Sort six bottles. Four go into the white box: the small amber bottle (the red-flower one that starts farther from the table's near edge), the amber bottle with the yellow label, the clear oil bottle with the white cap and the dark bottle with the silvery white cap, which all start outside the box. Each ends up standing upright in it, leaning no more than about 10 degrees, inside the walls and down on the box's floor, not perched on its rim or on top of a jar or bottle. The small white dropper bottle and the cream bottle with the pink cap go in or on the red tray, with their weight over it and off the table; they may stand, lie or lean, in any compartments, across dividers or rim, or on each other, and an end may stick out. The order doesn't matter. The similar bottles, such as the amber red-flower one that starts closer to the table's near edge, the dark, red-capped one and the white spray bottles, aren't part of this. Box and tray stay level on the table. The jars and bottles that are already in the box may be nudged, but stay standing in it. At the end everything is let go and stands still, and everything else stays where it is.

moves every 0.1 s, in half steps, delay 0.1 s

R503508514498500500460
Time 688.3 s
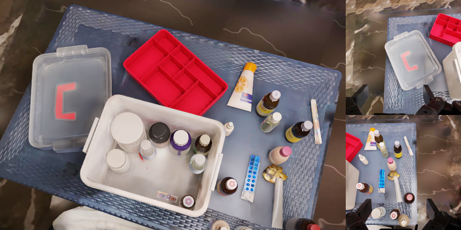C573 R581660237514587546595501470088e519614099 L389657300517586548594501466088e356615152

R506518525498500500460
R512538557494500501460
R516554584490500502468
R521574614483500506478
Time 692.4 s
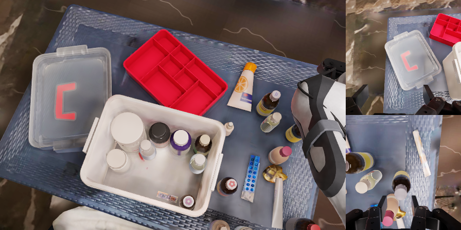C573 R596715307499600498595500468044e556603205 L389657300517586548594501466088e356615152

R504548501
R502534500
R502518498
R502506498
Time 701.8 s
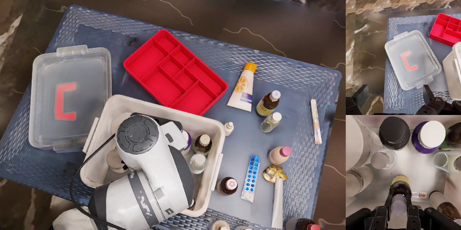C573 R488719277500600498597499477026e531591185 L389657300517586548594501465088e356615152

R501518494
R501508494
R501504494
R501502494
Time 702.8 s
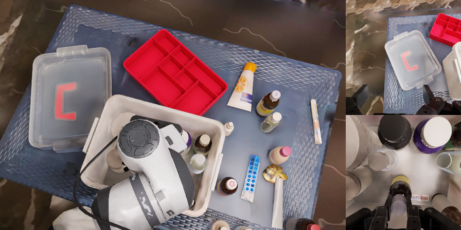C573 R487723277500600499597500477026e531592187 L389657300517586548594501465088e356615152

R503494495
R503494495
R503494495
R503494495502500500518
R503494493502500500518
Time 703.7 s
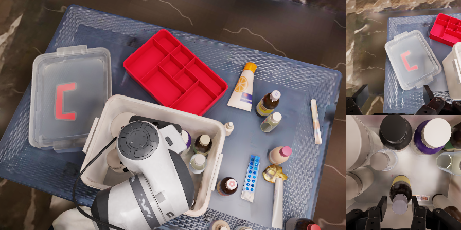C573 R487722277500600500597500477044e531592186 L389657300517586548594501465088e356615152

R508442490500496500500
R512418487500490500500
R533404483500476502500
R553402478501462504500
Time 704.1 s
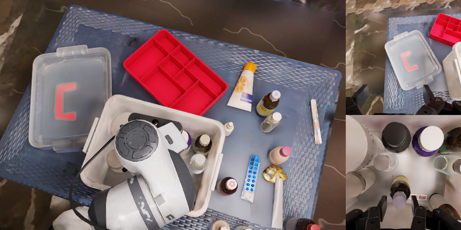C573 R488715278501600503598500479044e531590181 L389657300517586548594501465088e356615152

R576418475504450507500
R594438469504442507500
R599458464504438507500
R596470463506436507500
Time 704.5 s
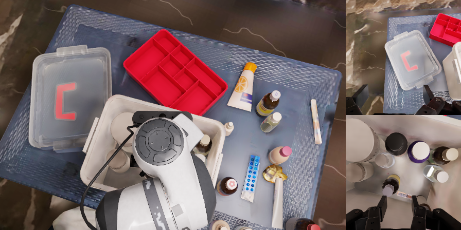C573 R497702278498600507600502502044e534587170 L389657300517586548594501465088e356615152

R588476462506436509500
R583478466508436508500
R579480470508436510500
R578482473510434510500
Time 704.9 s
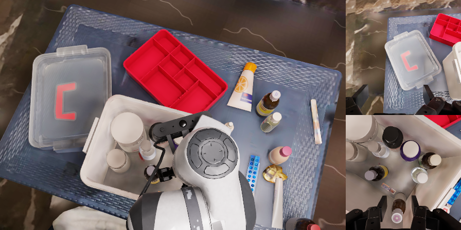C573 R511698274493599509595504532044e536586160 L389657300517586548594501465088e356615152

R578486475510434510500
R576488475510434510500
R576494475510434510500
R574496474510434510500
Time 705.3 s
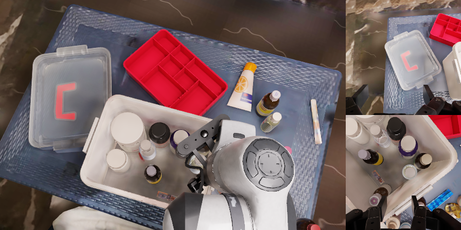C573 R524696272488599511580504560044e539586154 L389657300517586548594501465088e356615152

R576508473511434512500
R576518471509434512500
R568540475509438512500
R556556477508442510500
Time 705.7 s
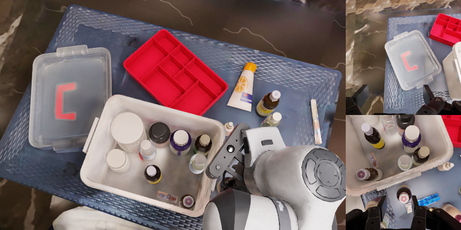C573 R537697269482598511558502582044e542586152 L389657300517586548594501465088e356615152

R534566486506452509500
R518570496506460509500
R503560505506472507500
R498550511505480505500
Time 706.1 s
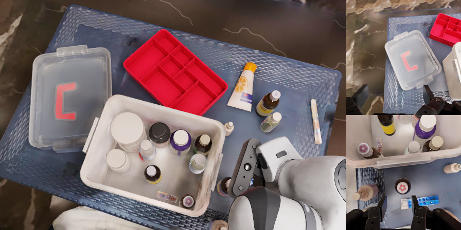C573 R544705265476597508538501592044e545586154 L389657300517586548594501465088e356615152

R497532513505488503500
R497518513503492503500
R498508511503494503500
R500504510503496503500
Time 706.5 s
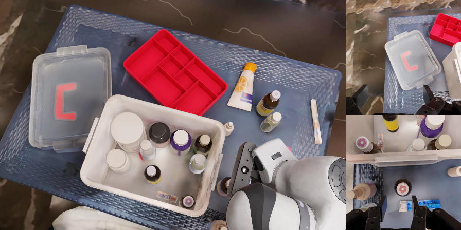C573 R544710265476597507533501594044e545586158 L389657300517586548594501465088e356615152

R500504510503496503500
R500504510503496503500
R500504510503496503500
R500504510503496503500
R500504510503496503500
R500504510
R500502508
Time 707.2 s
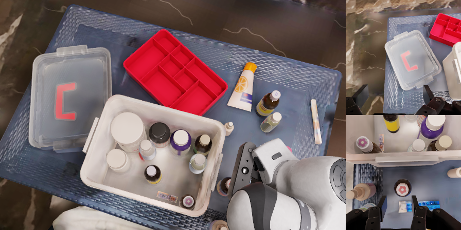C573 R544710266475596508532501595044e545586159 L389657300517586548594501465088e356615152

R500502508
R499500506
R499498506
R501496506
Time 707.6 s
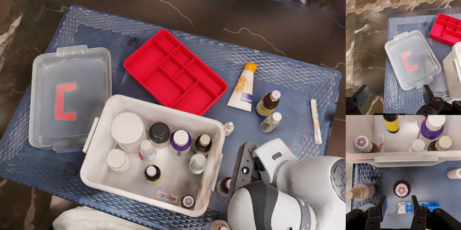C573 R544711266474596508531500595044e545586160 L389657300517586548594501465088e356615152

R501496504
R501496504
R501498504
R499498504
R499498504
R499496504
R501496504
R497512505
R493530508
R488550509
R483568508
R484570503
R486566501
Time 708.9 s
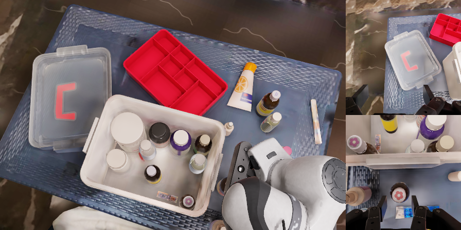C573 R542717268473596509531500595044e544586165 L389657300517586548594501465088e356615152

R490548500
R492534500
R494516499
R496506499
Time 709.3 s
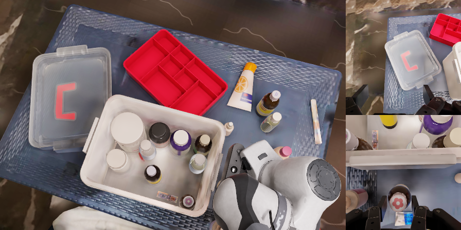C573 R541725268474596508531501595044e543587172 L389657300517586548594501465088e356615152

R496500499
R496498499
R496498499
R496498499
R495498497
R495498497
R497498497
R498498498
R498498498
R498498498
R499498496
R499498496500500502460
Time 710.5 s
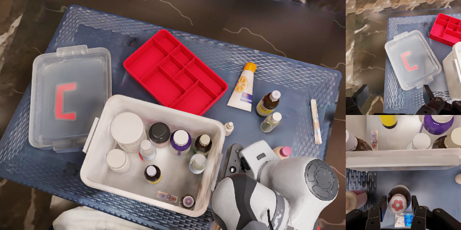C573 R540725268474596508531501595044e543587172 L389657300517586548594501465088e356615152

R499498496500500502460
R499498496500500500460
R501498496500500500469
R501482496500500500472
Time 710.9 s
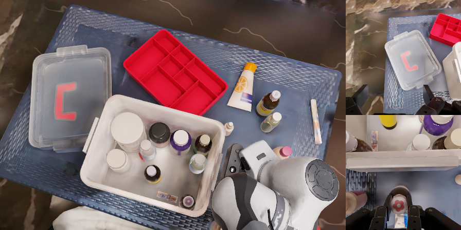C573 R540725268474596508531501595028e543587172 L389657300517586548594501465088e356615152

R501466496500500500472
R501426496500500500472
R501388496
R501346494
R505320493
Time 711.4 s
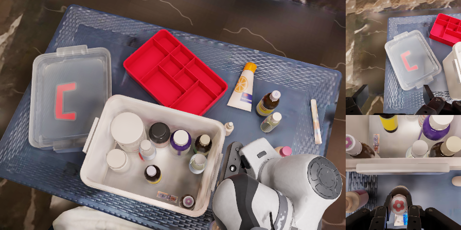C573 R539719269473596508530500596028e543587168 L389657300517586548594501465088e356615152

R508308490
R512308487
R513320485497512497490
R513330485497518495490
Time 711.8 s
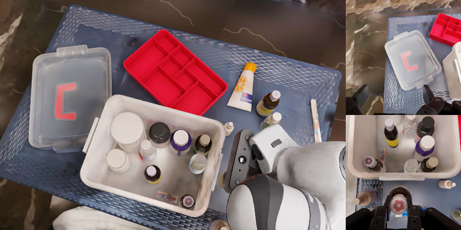C573 R538693270471595509529499596028e545586153 L389657300517586548594501465088e356615152

R510356488495534495490
R506378489495546495490
R504412491493546495490
R502438489492540493490
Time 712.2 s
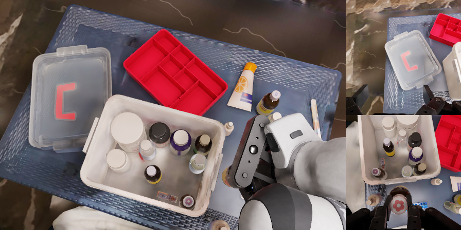C573 R537672270472595514542499591028e545587143 L389657300517586548594501465088e356615152

R508464490492528493490
R512480491494518493490
R518488490494512493490
R521488491495510495490
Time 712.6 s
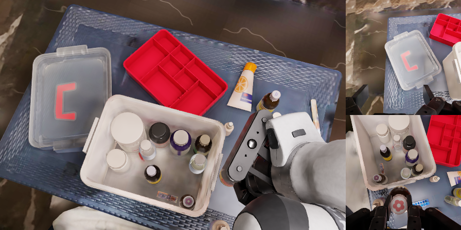C573 R535668270474595516552500585028e544588140 L389657300517586548594501465088e356615152

R521488491495508495490
R521488491495508495490
R518488490495508495490
R518488490495508495490
R516488490495508495490
R516488490495506495490
R516488490495506495490
R516488490495506495490
R516488490495506495490
R516488490495506495490
R516488490495506495490
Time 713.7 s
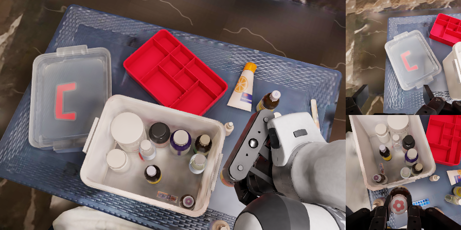C573 R535668270474595516553500585028e544588140 L389657300517586548594501465088e356615152

R515488493497506495490
R511490495499504496490
R505494497
R503498497
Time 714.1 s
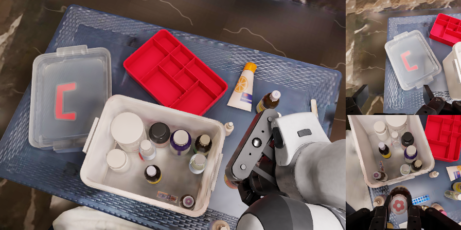C573 R537666269476596515555500584028e543588139 L389657300517586548594501465088e356615152

hold
hold
hold
hold
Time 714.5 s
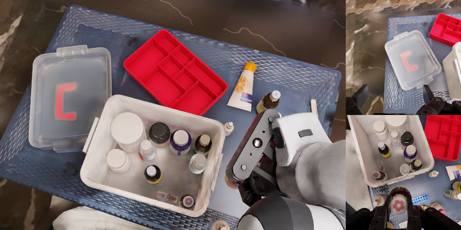C573 R537666269476596515555500583028e543588139 L389657300517586548594501465088e356615152

hold
R486490501500514500490
R474482504500526500490
R455480508500542500490
R443482510502552500490
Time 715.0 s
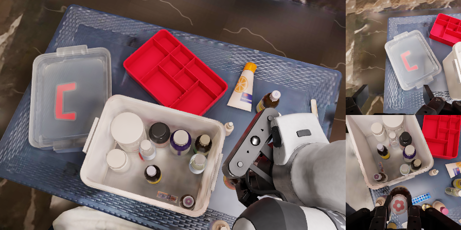C573 R535665269478596516562501579028e542588138 L389657300517586548594501465088e356615152

R437492514502560500490
R438504516504564499490
R441516513504566499490
R445524512504566499490
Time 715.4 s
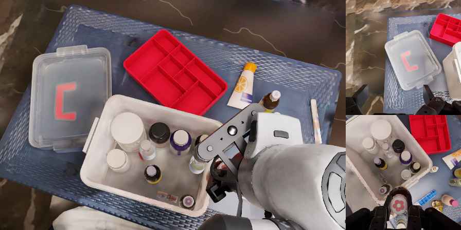C573 R525662270484596521582501557028e538588136 L389657300517586548594501465088e356615152

R449528511504566499490
R450530513504566499490
R450536515504566499490
R450540515506564499490
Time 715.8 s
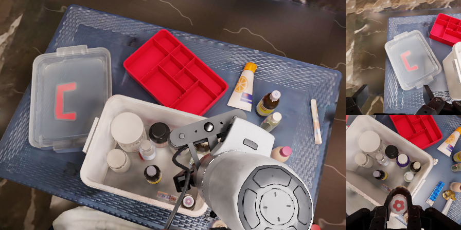C573 R515666271493597524596501526028e533589136 L389657300517586548594501465088e356615152

R449554517504564499490
R449568519504564501490
R462596521504556501490
R474618520502548502490
